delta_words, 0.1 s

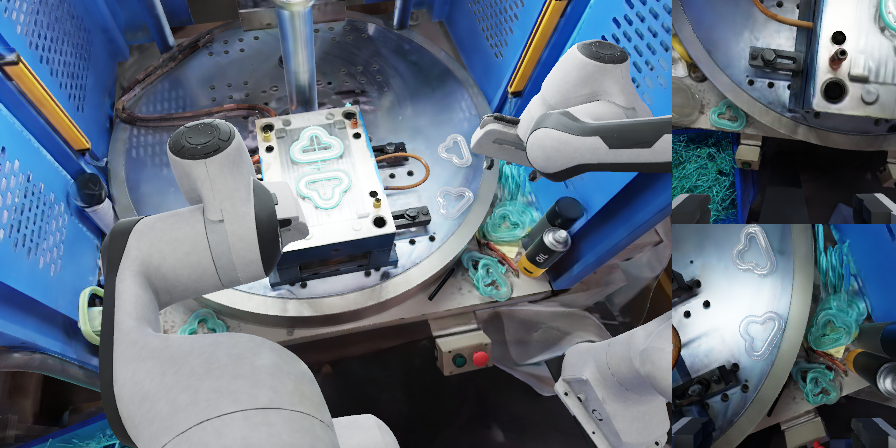R 352 687 501, -9 100 -1, 96 9 -25, 78. L -141 622 283, 0 100 -2, 95 1 30, 78. Camera 919, 0 88 48, 100 0 0

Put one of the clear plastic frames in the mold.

R left 28 down 80 away 31 tipnear 4 cw 20 tipright 1
